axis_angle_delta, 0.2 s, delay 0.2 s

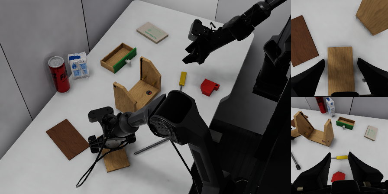R 281 -154 152, 68 16 -71, 22 -97 -1, 45. L 385 219 22, 29 -28 -91, -70 -72 0, 93. Camera -14 731 1023, 30 -57 -77, -89 -46 0

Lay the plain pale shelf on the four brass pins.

right position: 0.0 0.0 0.0; gripper: 4.6
left position: 0.5 -0.3 -0.7; rotation: -0.99 0.05 0.12 0.5; gripper: 9.2
